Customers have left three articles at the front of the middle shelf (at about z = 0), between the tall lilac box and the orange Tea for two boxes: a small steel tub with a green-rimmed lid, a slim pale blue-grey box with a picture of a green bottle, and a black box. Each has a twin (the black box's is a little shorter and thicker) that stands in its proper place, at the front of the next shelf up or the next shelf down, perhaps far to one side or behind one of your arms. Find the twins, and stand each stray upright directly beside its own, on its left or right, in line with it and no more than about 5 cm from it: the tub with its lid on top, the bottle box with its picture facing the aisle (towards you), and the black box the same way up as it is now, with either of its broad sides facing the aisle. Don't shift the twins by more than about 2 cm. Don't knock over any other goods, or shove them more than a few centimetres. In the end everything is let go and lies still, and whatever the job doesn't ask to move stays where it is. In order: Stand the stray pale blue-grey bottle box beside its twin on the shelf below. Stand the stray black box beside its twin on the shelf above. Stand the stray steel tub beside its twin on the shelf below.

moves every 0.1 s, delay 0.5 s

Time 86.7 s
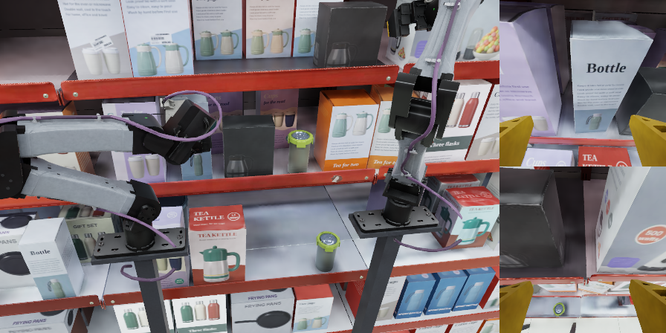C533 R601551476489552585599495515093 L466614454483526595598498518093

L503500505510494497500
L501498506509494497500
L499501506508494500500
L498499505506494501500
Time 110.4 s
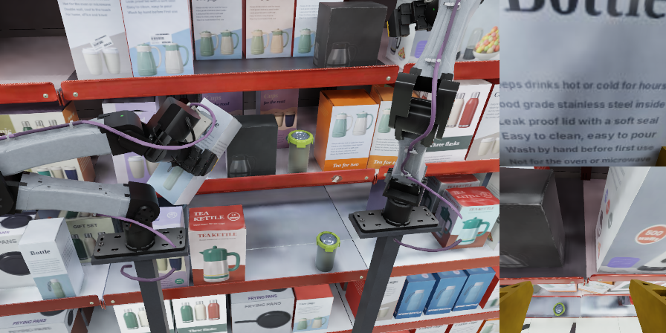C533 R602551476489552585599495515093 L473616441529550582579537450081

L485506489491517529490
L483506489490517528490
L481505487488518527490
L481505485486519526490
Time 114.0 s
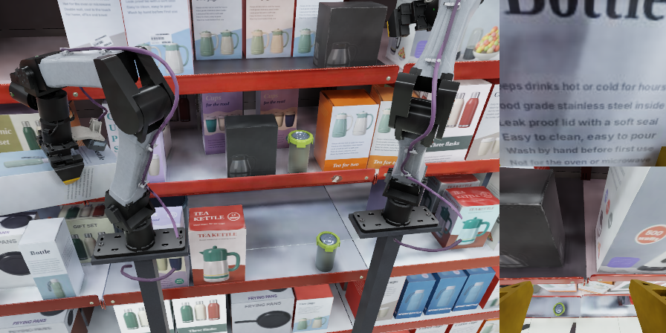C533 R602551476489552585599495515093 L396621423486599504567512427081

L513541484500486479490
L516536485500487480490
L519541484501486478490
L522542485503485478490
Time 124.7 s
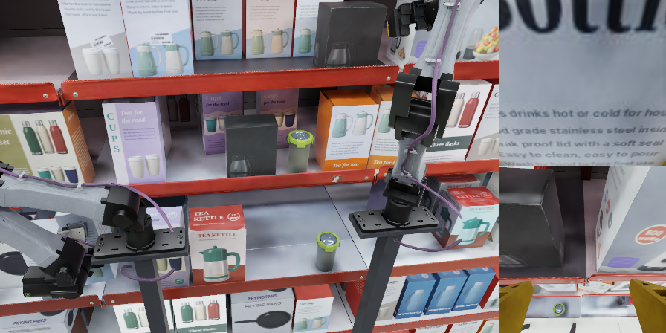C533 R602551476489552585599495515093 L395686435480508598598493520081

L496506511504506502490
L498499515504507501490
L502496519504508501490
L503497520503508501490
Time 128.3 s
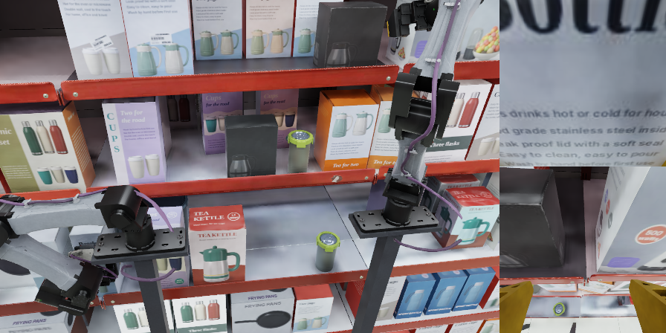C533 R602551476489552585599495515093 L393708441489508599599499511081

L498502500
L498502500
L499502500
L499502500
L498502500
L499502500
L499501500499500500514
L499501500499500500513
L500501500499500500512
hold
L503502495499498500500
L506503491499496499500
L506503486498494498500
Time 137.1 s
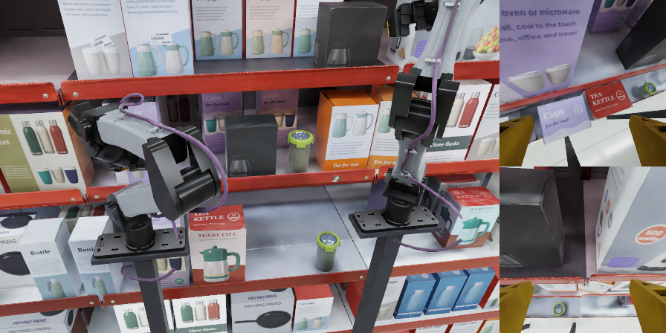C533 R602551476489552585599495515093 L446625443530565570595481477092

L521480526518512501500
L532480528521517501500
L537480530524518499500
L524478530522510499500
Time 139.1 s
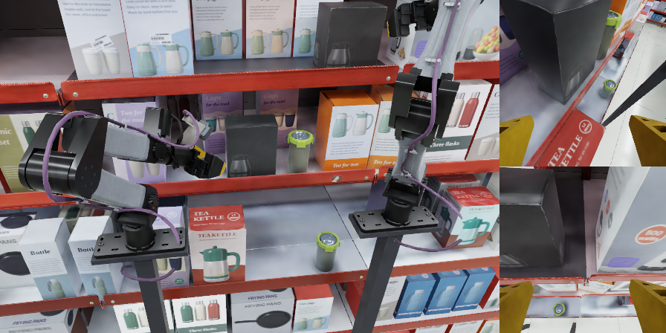C533 R602551476489552585599495515093 L481631456572543554563491423092

L505477515513499497500
L505477515513499497500
L505478514512499497500
L505479514512499497500
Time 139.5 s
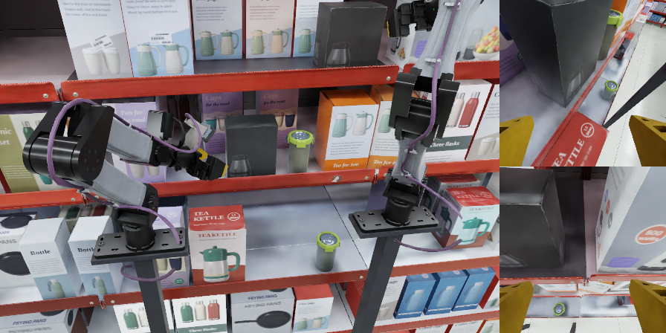C533 R602551476489552585599495515093 L482634458572543554563492423092

L505479514511499497500
L505479514511499497500
L505479513511499497500
L505479513511499497500
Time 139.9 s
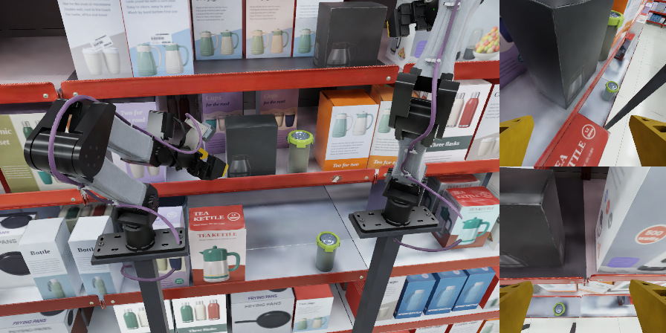C533 R602551476489552585599495515093 L483633458573542555563493422092

L505479513511499497500
L505479513511499497500
L505479513511499498500
L504480513511499498500
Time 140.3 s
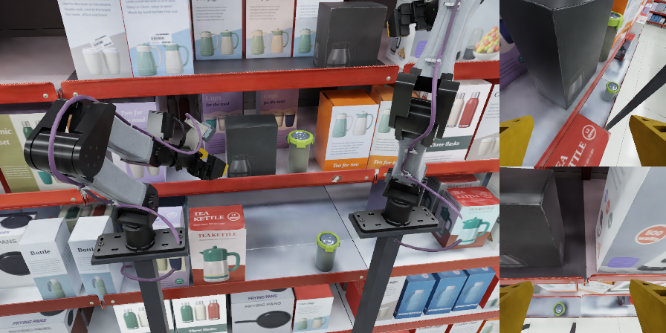C533 R602551476489552585599495515093 L483633458573542555563493423092

L502481512510499498500
L502482512509499498500
L502482511509499498500
L502482511509499498500
L502482511509499498500
L502483511509499498500
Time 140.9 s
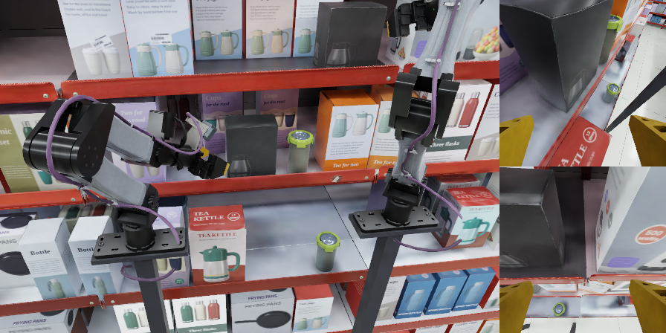C533 R602551476489552585599495515093 L483632459573540556563494422092

L502483511509499498500
L502483510508499498500
L502484509508500498500
L502485508507500498500
L502485508507500498500
L507473516514502494500
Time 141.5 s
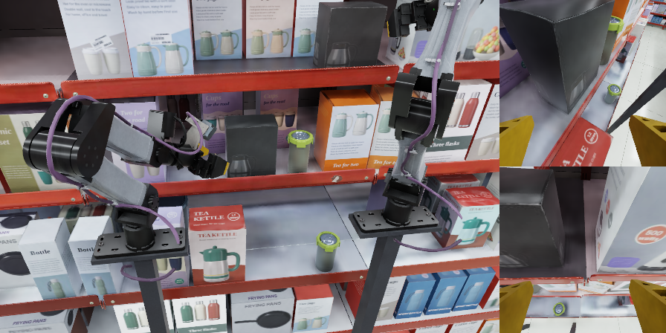C533 R602551476489552585599495515093 L483632459572539557563495423092

L512461524521504490500
L513464529521505489500
L512467529520506488500
L512472529517506489500
L511472531517505489500
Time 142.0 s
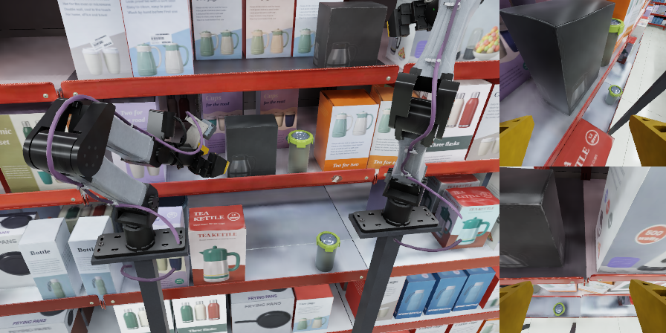C533 R602551476489552585599495515093 L483631460572538558563496423092

L511473534516505490500
L511472535516504490500
L509470528515503491500
L508472524515503492500
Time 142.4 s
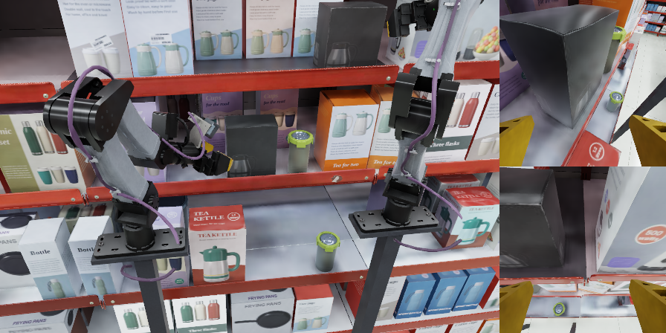C533 R602551476489552585599495515093 L486633465577532556560495420092

L507474521513504493500
L507478522512504494500
L506478519511503495500
L504480517510502496500
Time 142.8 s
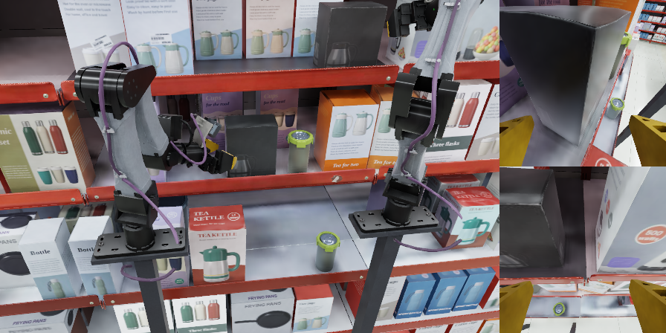C533 R602551476489552585599495515093 L489635473580526554558493419092

L503482516509502496500
L503484517508502497500
L503486517508502497500
L502485515508502497500
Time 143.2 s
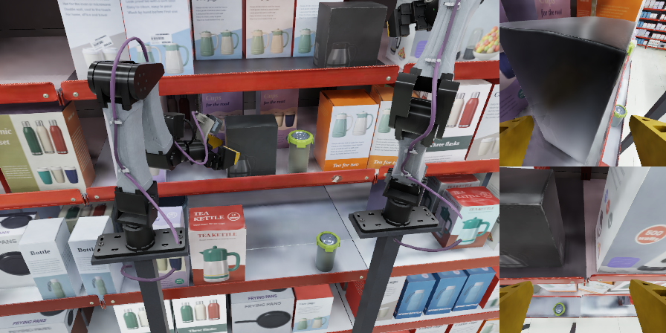C533 R602551476489552585599495515093 L491634476582521553556494417092

L501485512508502497500
L501484510508501497500
L501484510508501497500
L500484510508501497500
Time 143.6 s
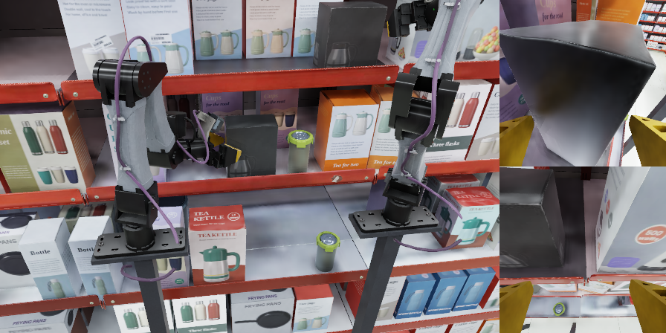C533 R602551476489552585599495515093 L492633479583520553555494417092

L500484510508501498500
L500484509508501498500
L500484509508501498500
L500484510508501498500
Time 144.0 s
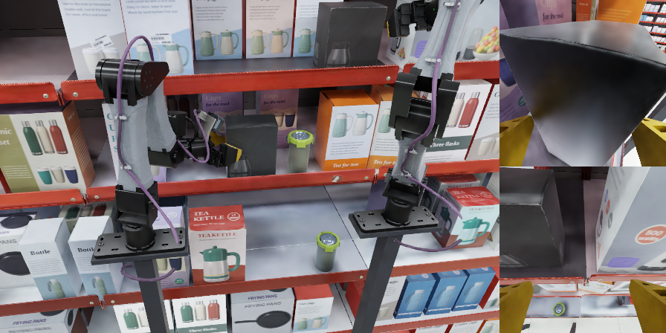C533 R602551476489552585599495515093 L492634479583520552554493416092

L501484509508501498500
L500484509508501498500
L500484510508501498500
L500484509508501498500
L500484509508501498500
L500484509508501498500
L500484509508501498500
L500484509508501498500
L501485508507501498500
L500490505505501499500
L500496502
hold
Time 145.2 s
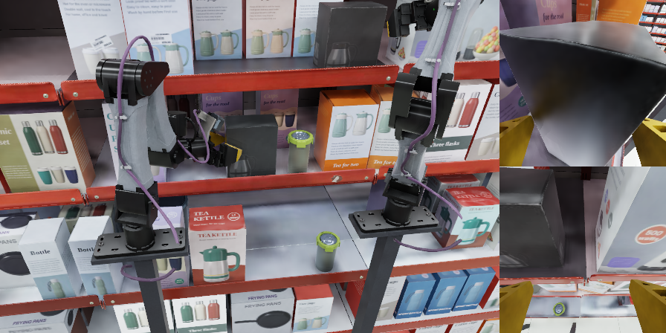C533 R602551476489552585599495515093 L492633480583519552554494416092

hold
hold
L500499502
hold
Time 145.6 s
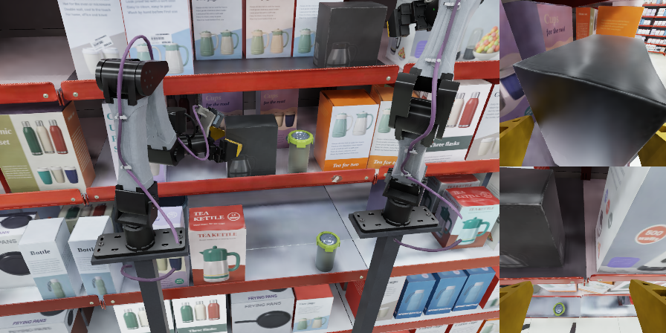C533 R602551476489552585599495515093 L492630482584515552553497415092

hold
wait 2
L504502497500505500500
L509504493499511500500
L512505494499514500500
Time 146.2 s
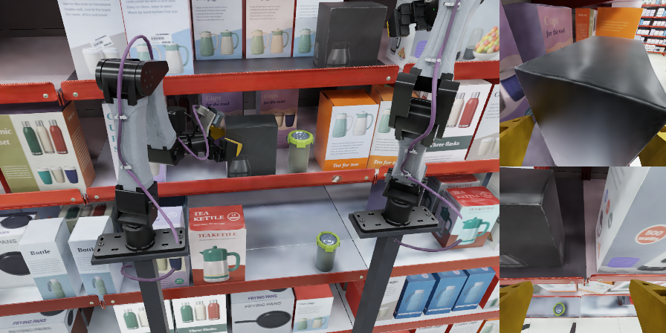C533 R602551476489552585599495515093 L492630482584515552553497415092

L512505495498515501500
L511507496497514501500
L511508497496512501500
L511511497495510502500
L511511497494508502500
L509510496494506502500
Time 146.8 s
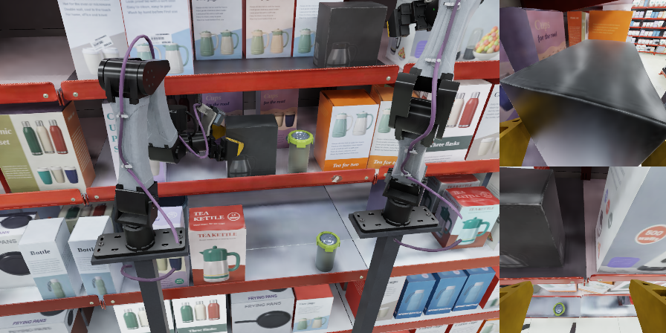C533 R602551476489552585599495515093 L495628482589512544544500410092

L509510497494504502500
L509510499495503502500
L509510499495503502500
L511510500495503502500
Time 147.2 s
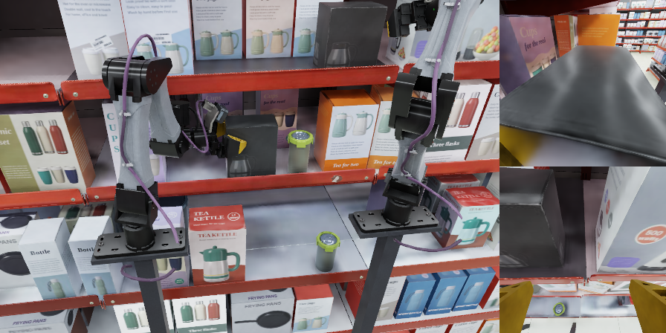C533 R602551476489552585599495515093 L498628484593511535535501406092

L512509500496502502500
L512509500496502502500
L509508500496500502500
L506509499495500502500
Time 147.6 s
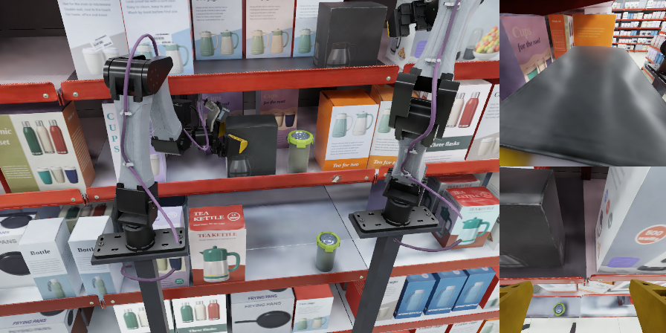C533 R602551476489552585599495515093 L499628484594511531531500405092

L504510499495499502500
L504510499495499502500
L504510499495499502500
L504510499495499502500
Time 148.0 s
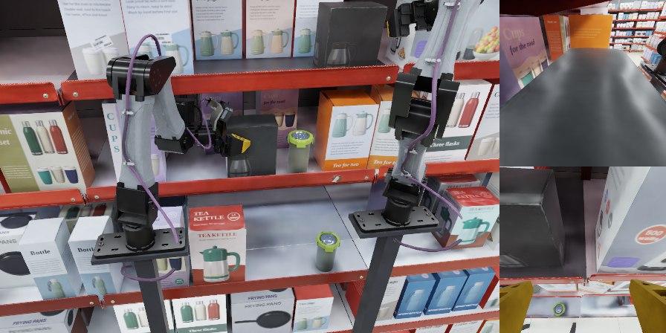C533 R602551476489552585599495515093 L501627485595511528528501404092

L504510499495499502500
L503509499495499502500
L502507499496499502500
L500504499
L500502499
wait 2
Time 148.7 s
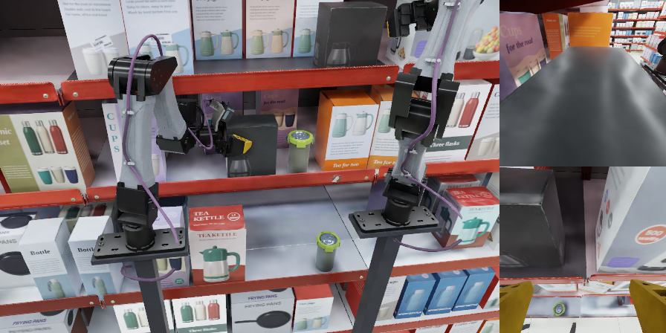C533 R602551476489552585599495515093 L502629485595512528529499404092

hold
hold
hold
L501498499
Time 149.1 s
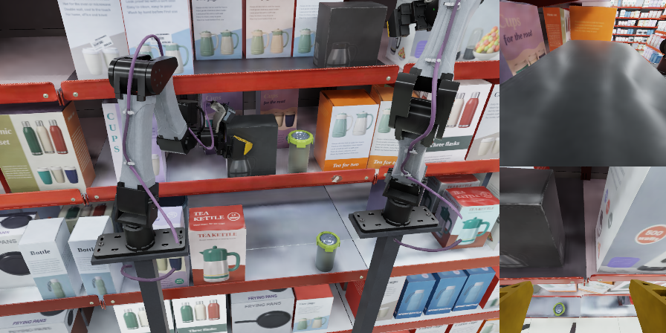C533 R602551476489552585599495515093 L502630485595514529530497405092

L501498500
L500498500
L500497500
L500497500
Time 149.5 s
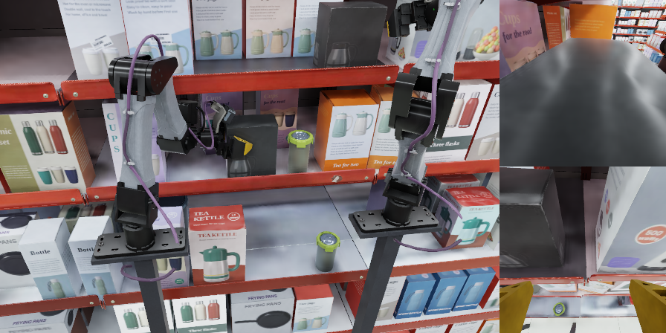C533 R602551476489552585599495515093 L502630485595515529530497405092

L500497500501500499460
L500497500501500499460
L499498502501499499460
L499498501500500499460
L498498501500500499460
L498498501500500499460
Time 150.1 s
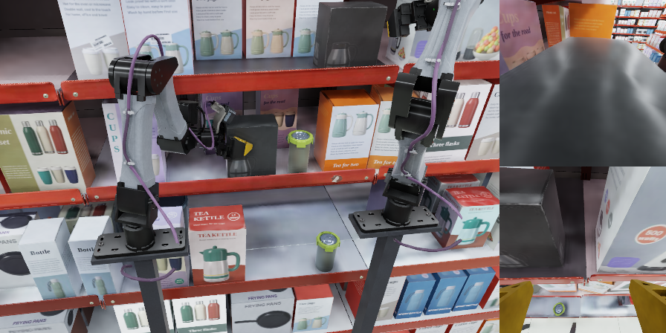C533 R602551476489552585599495515093 L503630484595514527528497404078

L498498501500500499460
L499498501
L499498501
L499498501
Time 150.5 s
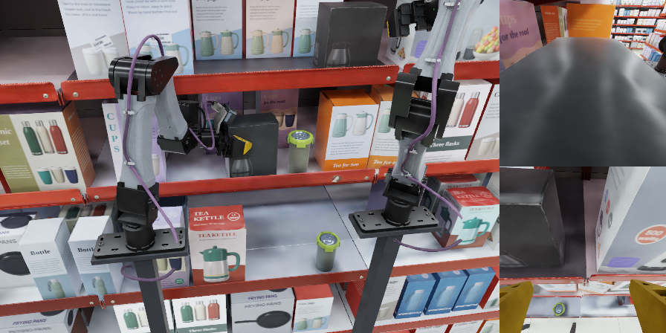C533 R602551476489552585599495515093 L503630484595515528529498404072

L499498501
L500476501508500496490
L501454501515501492490
L501444500518501490490
L501434498520501488490
L501429496523500488490
L500428494523500488490
L500439493522500490490
L500451493519501492490
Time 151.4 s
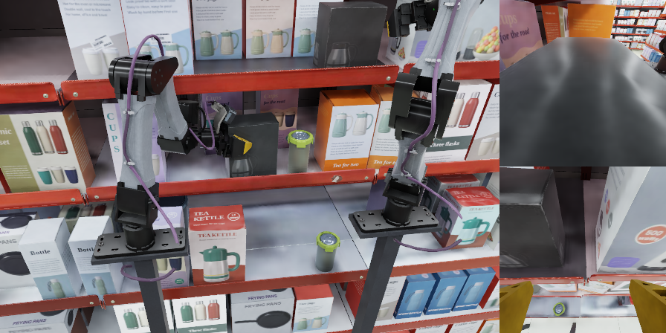C533 R602551476489552585599495515093 L503630484595514528529495404071

L500460493517501493490
L500462494517501494490
L500462494518501494490
L500462494518501494490
